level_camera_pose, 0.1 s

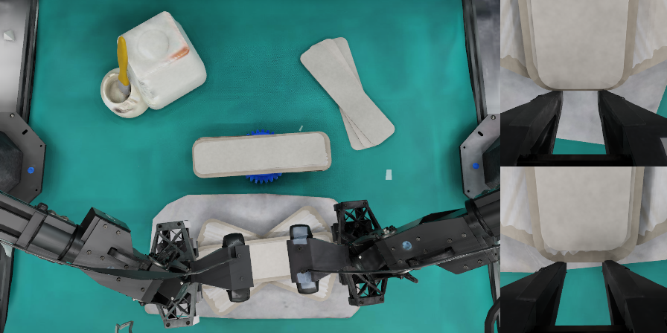R 154 753 8, -11 99 1, -12 -2 99, 25. L -102 753 -22, 12 99 3, 11 1 -99, 24. Camera 811, 0 98 20, 100 0 0
R538688252489599501488498599025 L475688245512599503511501401024

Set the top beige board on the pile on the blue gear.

R536684252484599499489499599024 L477686246514599502512501401024
